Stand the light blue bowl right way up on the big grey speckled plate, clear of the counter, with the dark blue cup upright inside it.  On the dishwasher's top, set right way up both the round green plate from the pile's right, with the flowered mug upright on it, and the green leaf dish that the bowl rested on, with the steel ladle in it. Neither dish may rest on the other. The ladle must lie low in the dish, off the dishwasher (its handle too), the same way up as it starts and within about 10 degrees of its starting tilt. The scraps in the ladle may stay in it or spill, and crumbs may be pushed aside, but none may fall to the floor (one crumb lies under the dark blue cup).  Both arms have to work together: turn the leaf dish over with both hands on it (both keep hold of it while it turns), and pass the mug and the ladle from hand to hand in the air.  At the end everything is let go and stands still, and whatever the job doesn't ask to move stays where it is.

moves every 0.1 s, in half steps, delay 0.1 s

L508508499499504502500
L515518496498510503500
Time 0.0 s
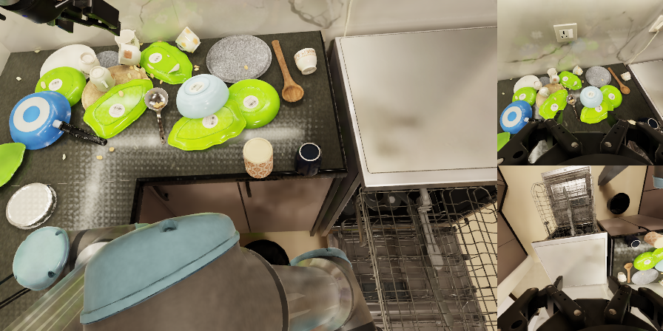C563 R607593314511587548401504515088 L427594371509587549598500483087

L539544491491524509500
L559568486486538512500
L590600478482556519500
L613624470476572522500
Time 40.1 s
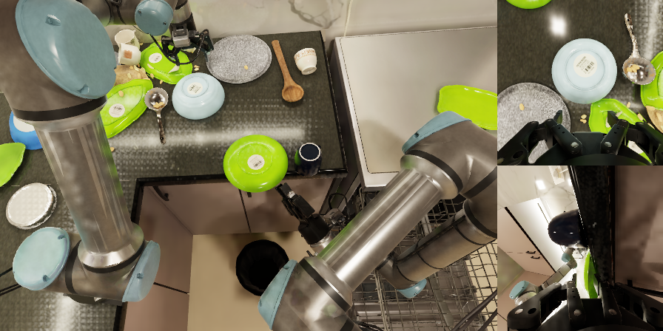C563 R509696334442456569472590534036 L445685437500600500401500488087

R472482532 L498560499
R481488523499500502464 L498542499
R487492515499500502464 L498526499
R494496508499500502464 L500514497
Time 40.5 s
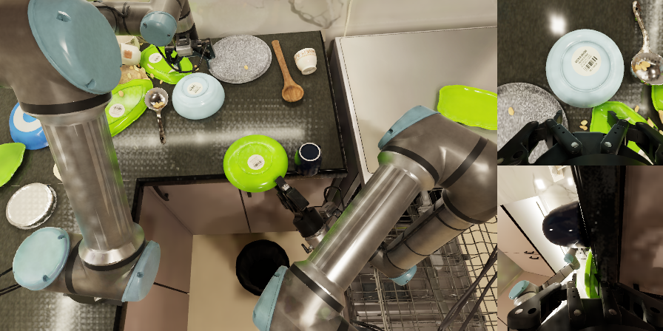C563 R506694338442456569472590533036 L445692437500600500401500488087

R497498505 L500508497
R499500502500500500478 L500504497
R500502500500500500490
R500502500500500500490
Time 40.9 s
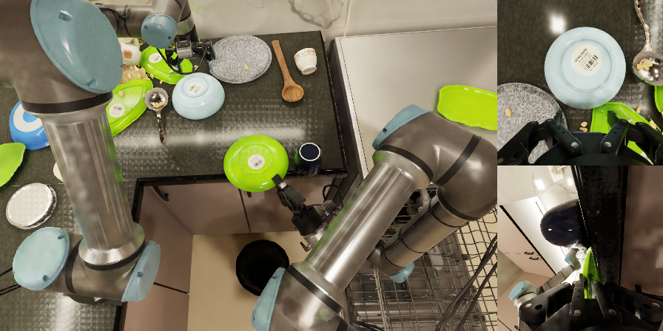C563 R505693339442456569472590533011 L445694437500600500401500488087

R500502500500500500490
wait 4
R498488499
R497478498
R492450497
R488424496
R483394483503498502490 L503500490
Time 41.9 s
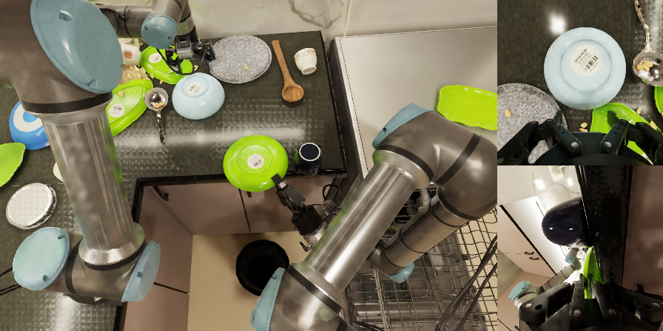C563 R505691339442456569472590533010 L445694436500600500401500488087

R479370470508494503491 L504500478
R481364427524480507492 L505500459
R483366387539466511492 L507496446
R502388371556452498493 L513496416
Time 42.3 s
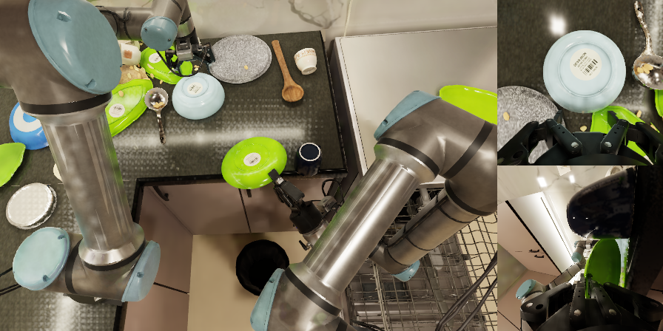C563 R502677335441453566469588535007 L445694434500600499401500488087

R518410365566440483493 L515496393
R538438382570436461493 L518496368
R552460400571434443494 L521496350
R566474419567438427494 L523496341500502500500
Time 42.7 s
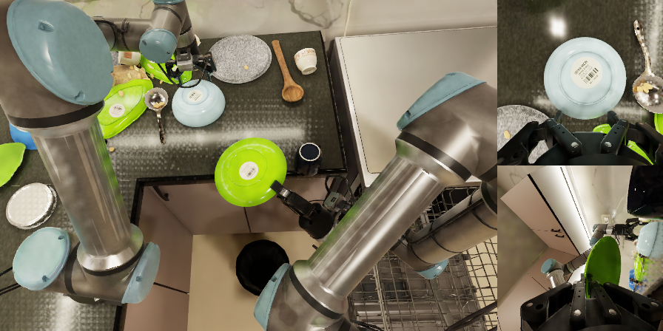C563 R504665320428442538463578550007 L447694422500600499401500488087

R575482436564442418494 L525498335500504500500
R583486449560446410494 L524498333500506500500
R589488458558450406494 L524498333501508498500
R592490465556454402494 L523498331501510498500
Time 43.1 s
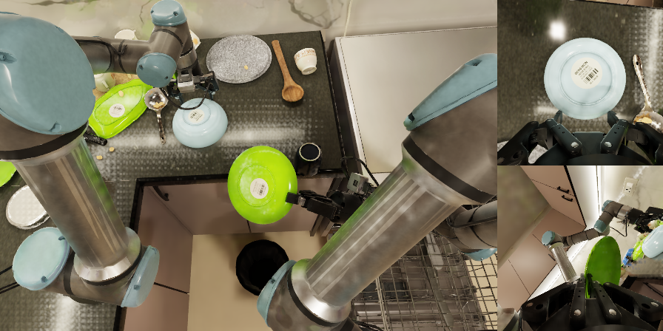C563 R512662312407463503473573563007 L449694403500600499401500489087

R595490470552458400494 L521498333501512498500
R599490475550460396494 L519498344501512498500
R601488479549464395494 L517498357500512500500
R605488484547466393494 L514498384500510500500
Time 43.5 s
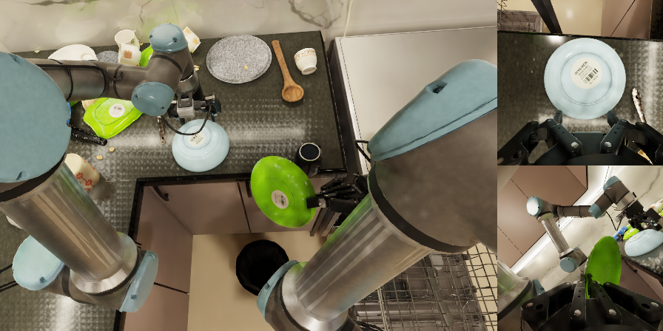C563 R523661308402504482489565575007 L452694384500600499400500494087

R607488488545468392494 L510498407500508500500
R609488492544472391494 L509498430500506500500
R611488496542474390494 L505498445
R614490503543478388494 L505486469
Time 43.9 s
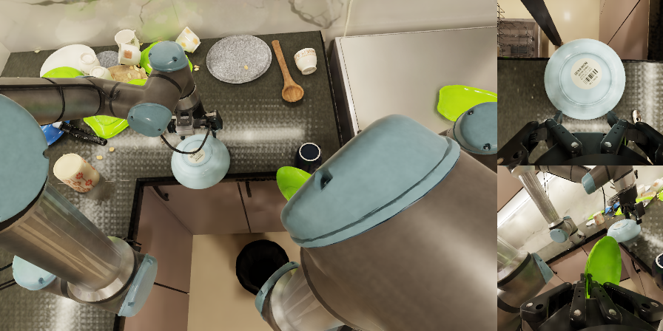C563 R535660306417550474503551586007 L453694371500600499400500497087

R615492511545480389494 L502474487
R619498526548484389494 L501440513
R623502541551486391494 L501408533
R627512567556490395494 L500380552
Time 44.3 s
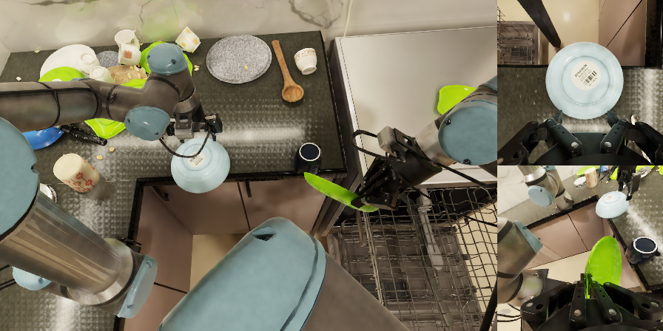C563 R547660307446581479513533594007 L453692369500600499400500498087

R629520588561494398494 L499364563
R629534619567496410494 L499380556
R625544641573498419494 L498400548
R615554662576498439494 L499432532
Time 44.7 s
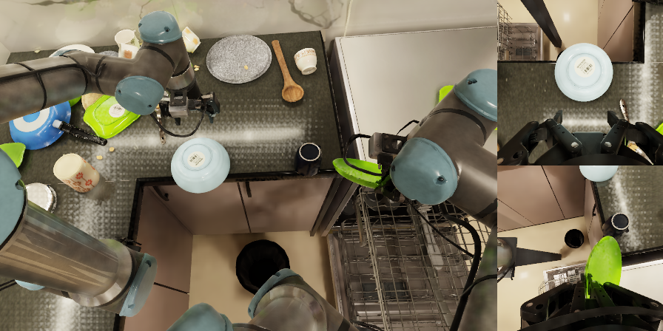C563 R564663317491600503517498599007 L453677376500600499400500498087

R607562673575496453494 L499458519
R601570678575494470494 L499476512
R598576679576490480494 L501486506
R599580674576486490494 L500492503
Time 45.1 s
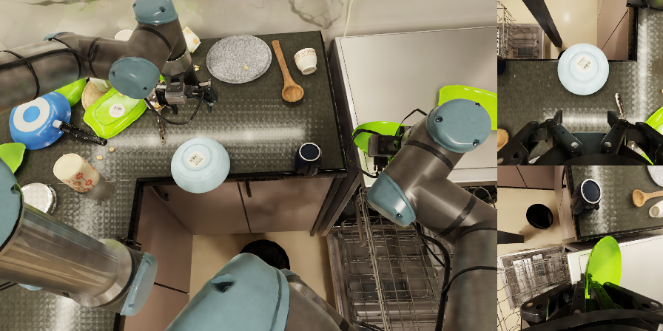C563 R578671338511593534512465593007 L453671378500600499400500498087

R601584671576484498494 L500494503
R594578654570482501494
R586572638565482502494
R569556606550486502494
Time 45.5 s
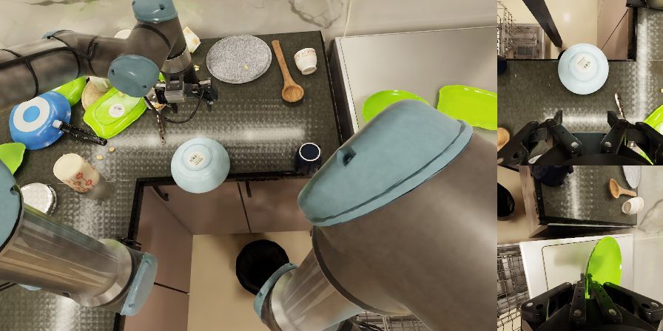C563 R590681359510578562506438578007 L453670379500600499400500498087

R552544579539490501494
R534528549524494500494
R521516530514496501494
R511508515507498500494
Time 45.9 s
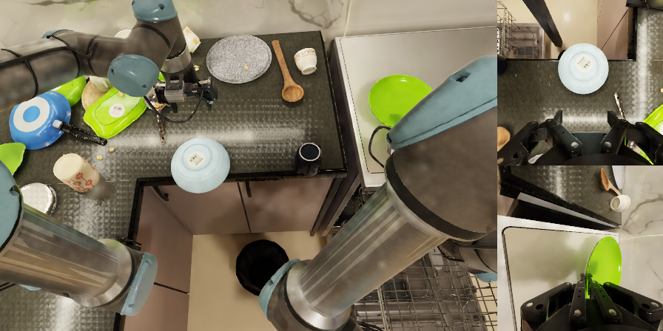C563 R597686370506566575503425566007 L453670379500600499400500498087

R507504507
R503502502
hold
hold
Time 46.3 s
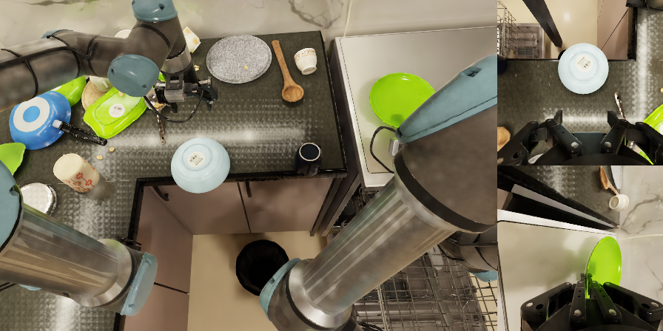C563 R598687371505564576502423564007 L453670379500600499400500498087

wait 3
R500508497494500501494
R499516494489500502494
R500534490478502504494
R501548486469504505494
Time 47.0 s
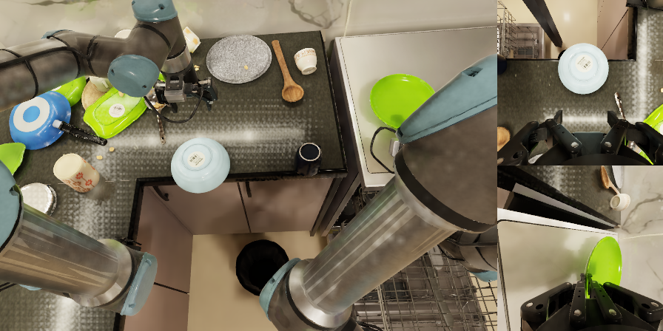C563 R598688371505566575503425566007 L453670379500600499400500498087

R499550487472504505494
R500546490479502505494
R498528499488500503514
R501512506494500501509
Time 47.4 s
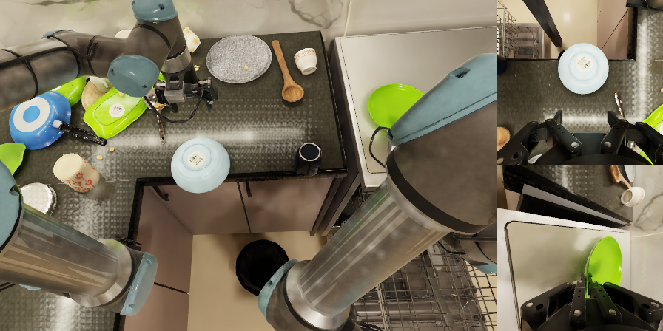C563 R598694370505573568505432573007 L453670379500600499400500498087

R499500512497500500524
R499492514497500500524
R499492512497500500516
R499494509500500500513
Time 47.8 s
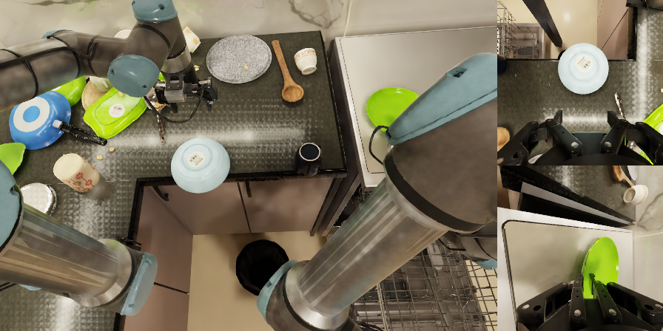C563 R598695371505575566505433574022 L453670379500600499400500498087

R501494506
R500496503
hold
hold
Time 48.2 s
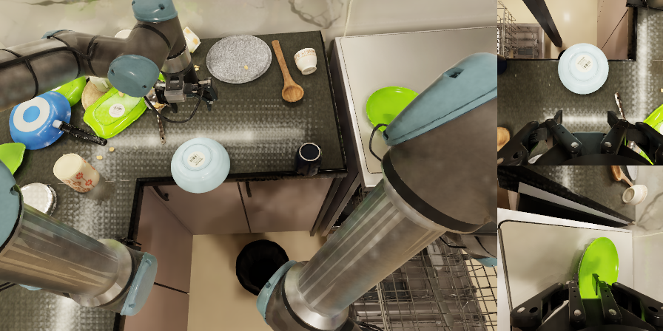C563 R598694371505575566505434575030 L453670379500600499400500498087

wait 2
R497500490 L489498495500508500500
R496500478 L477496491498514499500
R494496457 L443490476496534499500
R493492441 L412484464493552500500
R483458428500500497500 L371480447492574497500
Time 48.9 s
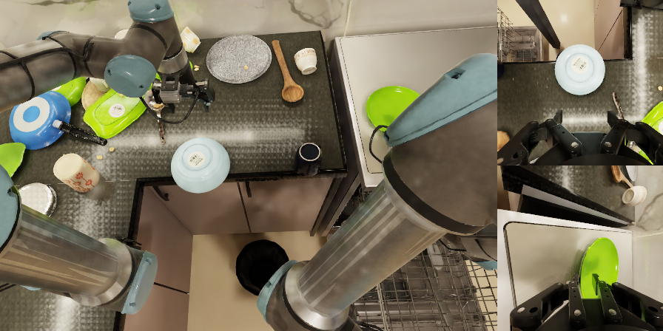C563 R598693369505574567505433574030 L450669378500600498400500504087

R473428424500502493500 L339476433492590494500
R428418460507504476500 L315476421496602492500
R386420497514506461500 L303474415498608489500
R349426529519506450500 L296472410499612492500
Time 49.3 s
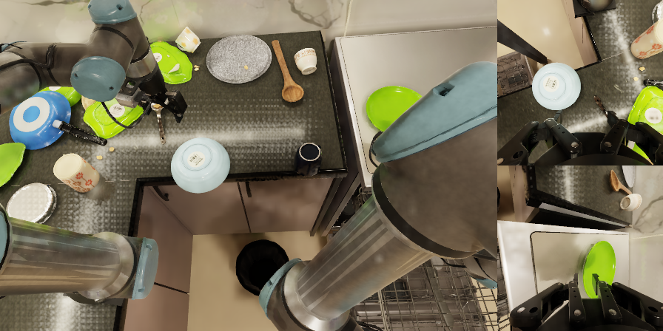C563 R594687362508574567503432574030 L432667371501600495407503538087

R325428549522504445500 L291468407497614493500
R311424551525500449500 L288470404496618495500
R301420547524496453500 L281470400492620497500
R296420538522492459500 L280494399497620498500
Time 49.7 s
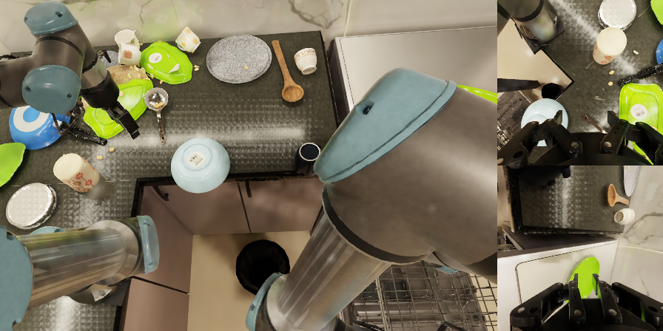C563 R575678367524564573488428568030 L409663361502600494432506573087

R293420531518488464500 L275516398501620496500
R288426520517486470500 L294540403508608496500
R287432515516484474500 L309562410513598495500
R283448504522482486505 L343566424515580496500
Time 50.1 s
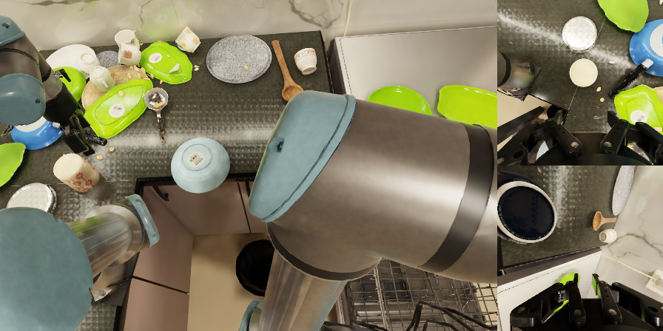C563 R550669372530554579474425561030 L387663352500600493466507594087

R280464495530482497505 L374562439514564498500
R288494476543482519506 L414548458513544499500
R299522461555482537506 L450530474507526500500
R329540439565482554500 L473516486504514501500
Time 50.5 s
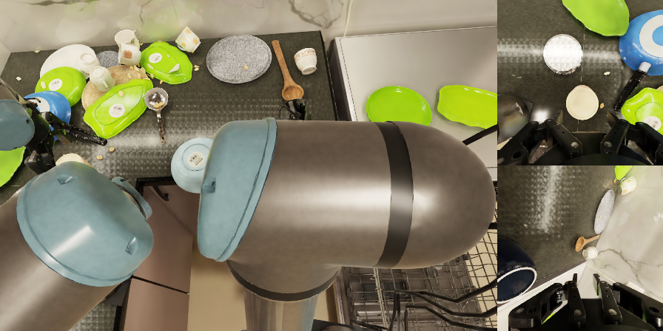C563 R524663372525543587468419549035 L371670344501600498494502600087

R355550421571480563500 L487508493503506500500
R379556398574476568500 L494504498
R396558381576474569500
R397564359578466563500
